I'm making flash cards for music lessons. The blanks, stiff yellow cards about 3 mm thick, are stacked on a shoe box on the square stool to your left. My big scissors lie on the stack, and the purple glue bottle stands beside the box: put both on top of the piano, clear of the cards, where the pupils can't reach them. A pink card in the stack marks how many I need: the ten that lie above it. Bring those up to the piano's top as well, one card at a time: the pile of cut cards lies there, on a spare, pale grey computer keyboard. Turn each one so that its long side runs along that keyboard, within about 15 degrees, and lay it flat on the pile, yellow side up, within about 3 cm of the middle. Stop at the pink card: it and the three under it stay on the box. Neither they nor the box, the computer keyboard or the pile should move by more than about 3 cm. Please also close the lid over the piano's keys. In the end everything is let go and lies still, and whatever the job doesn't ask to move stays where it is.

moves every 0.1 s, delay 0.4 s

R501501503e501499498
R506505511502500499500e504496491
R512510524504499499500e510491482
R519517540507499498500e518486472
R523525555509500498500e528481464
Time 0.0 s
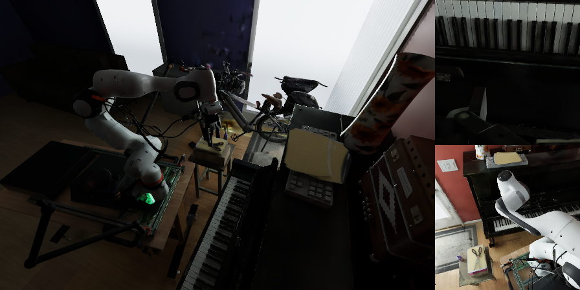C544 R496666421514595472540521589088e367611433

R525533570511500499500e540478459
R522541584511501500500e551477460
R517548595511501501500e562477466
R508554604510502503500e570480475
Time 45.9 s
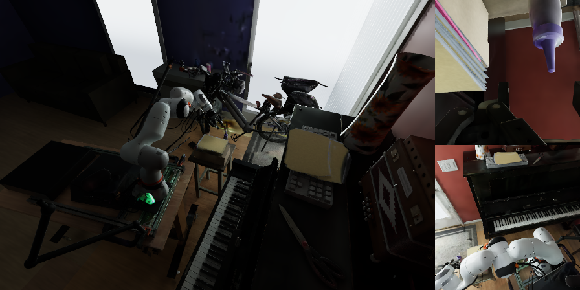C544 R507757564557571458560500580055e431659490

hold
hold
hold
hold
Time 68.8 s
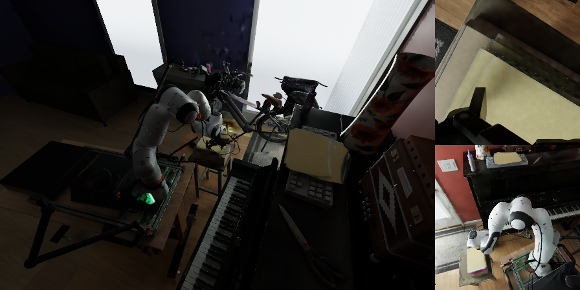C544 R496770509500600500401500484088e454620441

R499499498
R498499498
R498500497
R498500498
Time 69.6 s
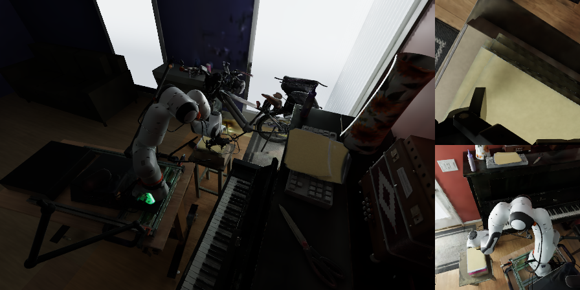C544 R496769509500600500401500484088e454620441

R500503500e502502501
R500508500e505505503
R500511500e506507504
R500510501e506507504
R499509503
R499508505
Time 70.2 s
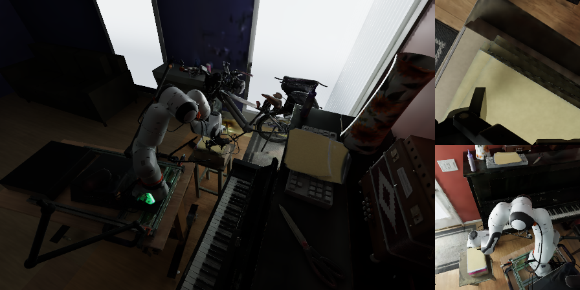C544 R496770508501600500401500484088e453620441

R500508505
R500507505
R500507505
R500507505
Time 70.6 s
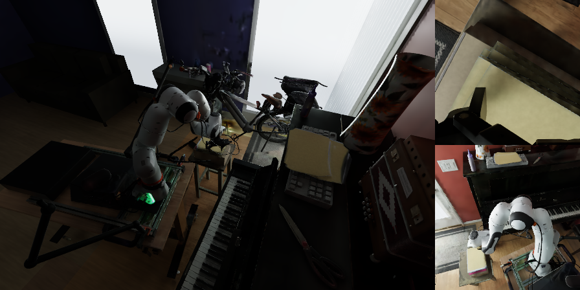C544 R496770507501600500401501483088e454620441

R502505504
R502504504
R502504503
R501503502
R500503501
R499503500
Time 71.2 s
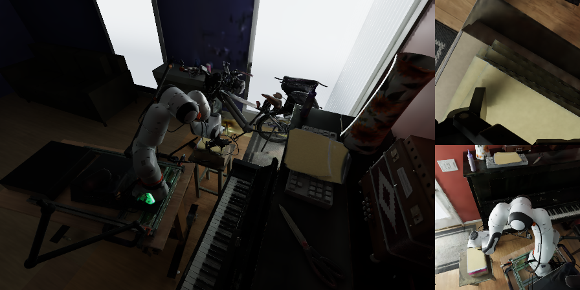C544 R496771508501600500401501484088e454620441

R499503500
R499503500
R499503500
R499503500
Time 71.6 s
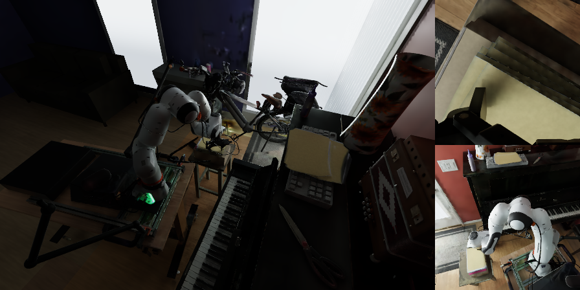C544 R496771508501600500401501484088e455621441

R499503499
R499503499
R498503499
R498503499
R498497499
R498491499
R507484496
R515477492
R516477490
R514479488
R509482488
R505484489
R504485489498499502500
R503485490498499502500
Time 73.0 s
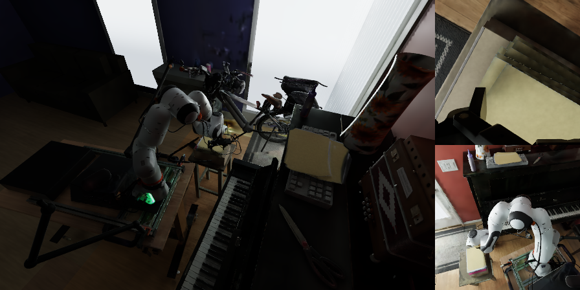C544 R501770508502600502401502485088e455621440

R501486491
R499486492
R497487493499499502500
R497487493499499502500
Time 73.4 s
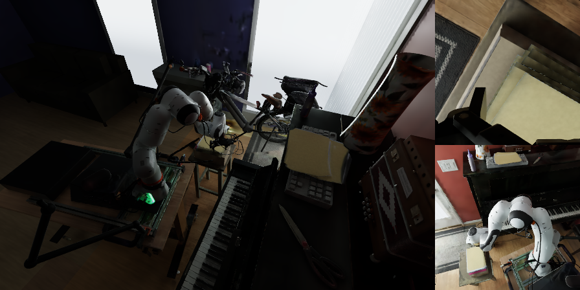C544 R504769507502600501401502485088e456621439

R496487493499499502500
R496487493499499502500
R497488493
R497490494
R497494495
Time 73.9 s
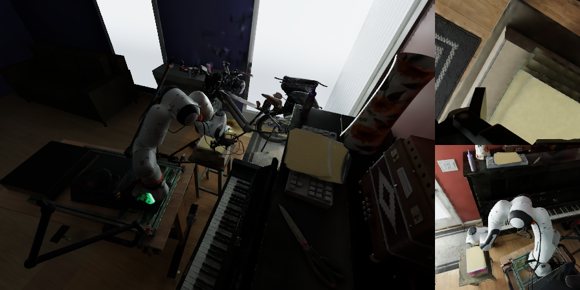C544 R505768506502600501401502485088e456621439

R496498497
R496501498
R498502499
hold
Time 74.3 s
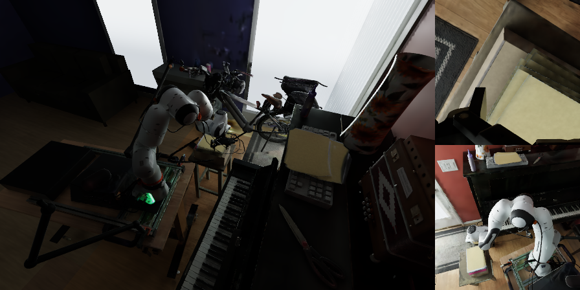C544 R505765505501600501401501484088e455619438

hold
R502500501
R502500501
R502500501
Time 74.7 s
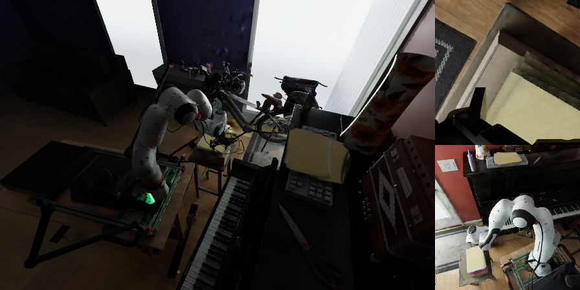C544 R504765504500600500401500484088e454619437

R501500502
R501500502
R501500502
R501500502
R502507503e505505503
R504519505e513513508
R505526506e517518510
R505525506e517517510
R505520506
R506514506
R506510506
R506508505
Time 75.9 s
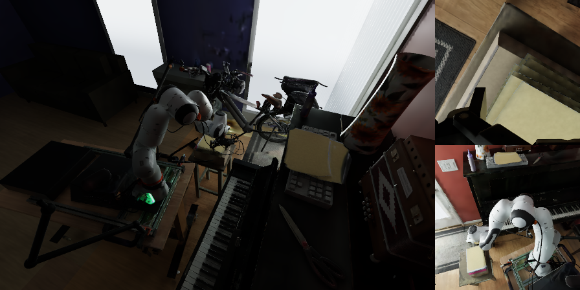C544 R504767504500600500401500484088e455619438

R505508505
R504507504
R502506503
R502503501
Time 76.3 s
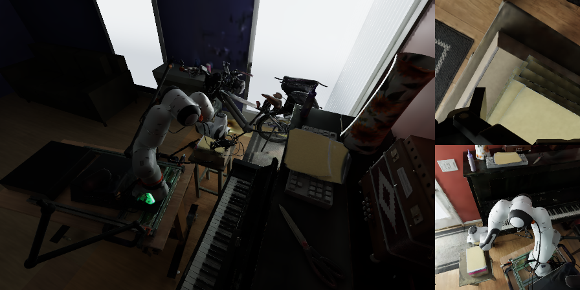C544 R504770505499600501401499484088e457621439

hold
hold
hold
hold
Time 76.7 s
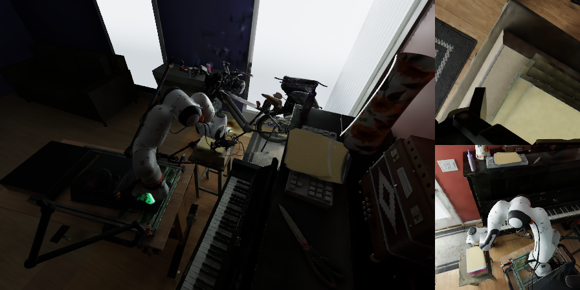C544 R505772506500600500401500484088e458623440

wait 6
R499499499499498500500e499499500
R499499499499495500500e499499500
R499499499499491500500e499499500
R498499499500486501500e499499500
R498499499500480501500e499499500
R498499499500476501500e499499500
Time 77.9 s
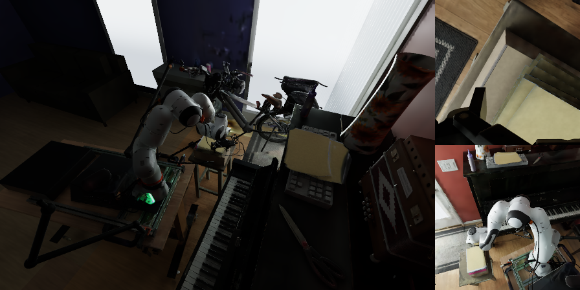C544 R506772506501600500401501484088e458623440

R498499499500472501500e499499500
R498499499500469501500e499499500
R498499499500466501500e499499500
R498499499500464501500e499499500
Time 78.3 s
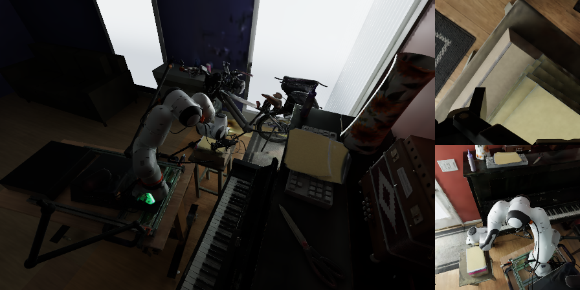C544 R506772506501600500404501471088e458623440

R498499499500463501500e499499499
R498499499500462501500e499499499
R498499499500462501500e499499499
R498499500500462501500e499499499
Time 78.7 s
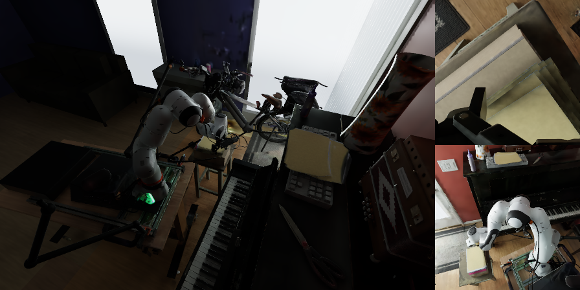C544 R506772506501600500418501443088e458623440

R498499500500463501500e499499499
R498499500500464501500e499499499
R498499500500466501500e499499499
R497499500500469501500e499499499
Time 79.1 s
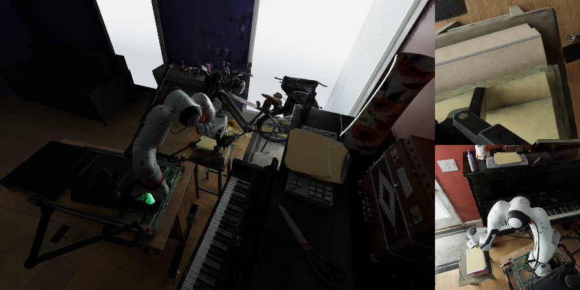C544 R506772506501600500444501417088e458623440

R497499500500473501500e499499499
R497499500500477501500e499499499
R497499500500482501500e499499499
R497499500500487501500e499499499
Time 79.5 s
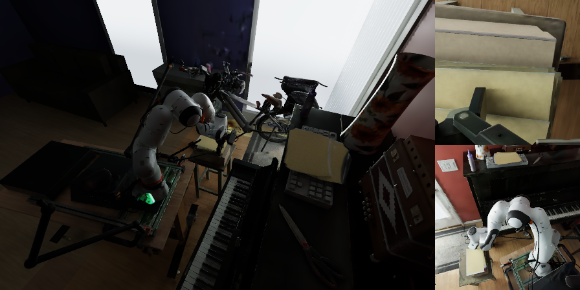C544 R506772506501600500476501403088e458623440

R497499500500491501500e499499499
R497499500500494501500
R497499500500496501500
R497499500
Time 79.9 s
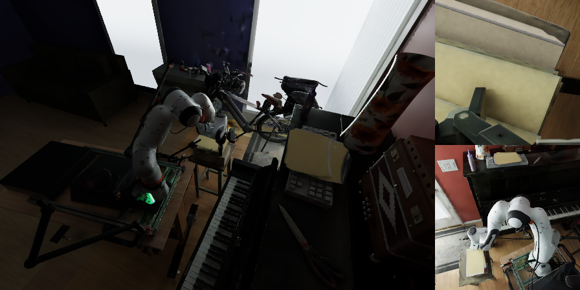C544 R506772506501600500496501400088e458623440

R497499500
R497499499
R498500499
R498500498
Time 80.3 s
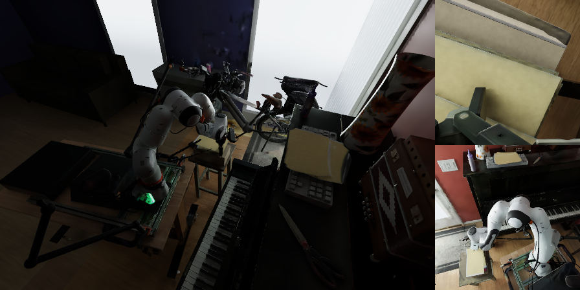C544 R506772506501600501501501400088e458623440

R498500498
R498500498
R498499498
R499499499
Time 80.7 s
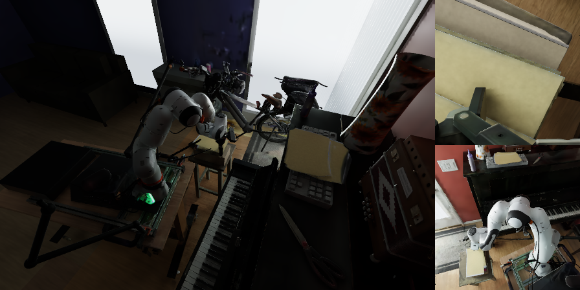C544 R506772506501600501503501400088e458623440

hold
hold
hold
R494485502503506496493
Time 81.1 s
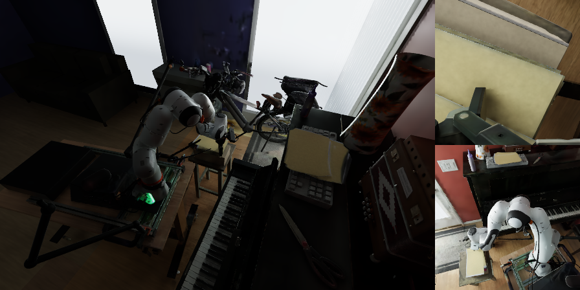C544 R505772506500600501503501400088e458623440

R489472504507511491493
R476470510509514488485
R464473513509515487492
R459480514508514487493
R456484516509513488494
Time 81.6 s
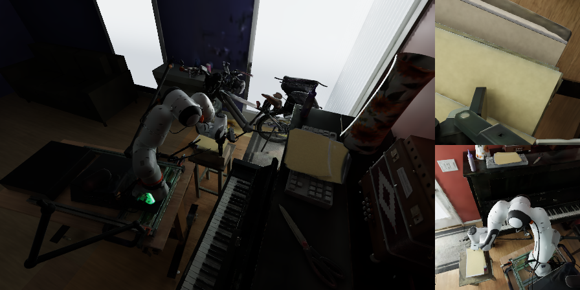C544 R505771506501600502501502400084e457622440

R456485517510513488494
R469489513508510491495
R471489513508509493496
R472489514508509493495
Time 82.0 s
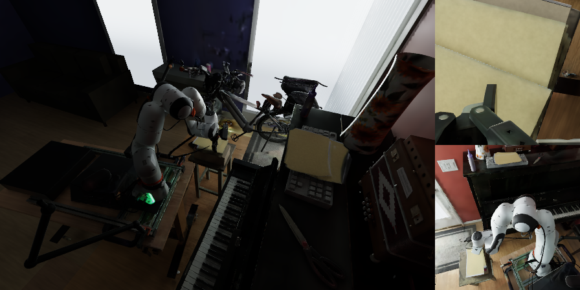C544 R496764510513599508488510401072e446615441

R470489515509510492491
R466490517509510492495
R463490518510511492493
R462490519510511492500
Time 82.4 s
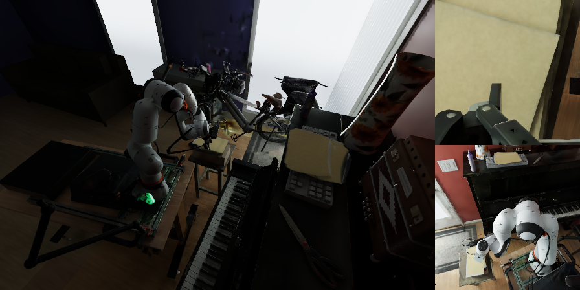C544 R485761513523597512480516403064e437612445

R461492518510513490500
R460493518511515488500
R471494514509511490500
R469494516509511490500
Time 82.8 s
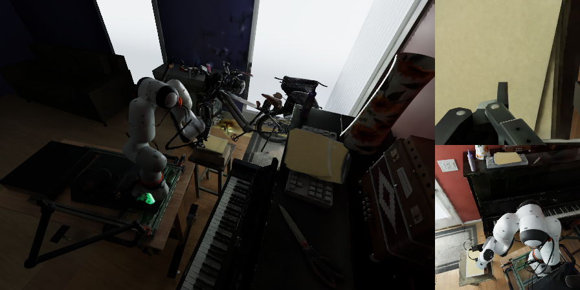C544 R475759518532593516473525407055e429610448

R468494516510512489500
R470495515510511490500
R464496517511511489500
R462497519511513488500
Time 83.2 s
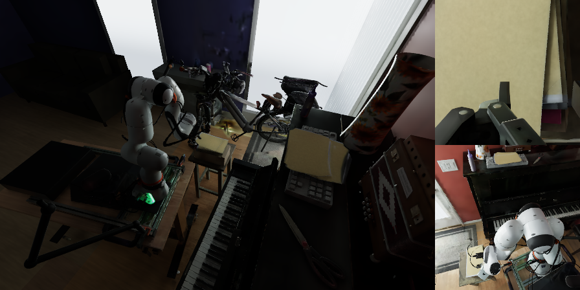C544 R463758522544588518465535413054e423608449

R468498517510511490500
R473514514511512490500
R480531510511514489500
R488535508509512491500
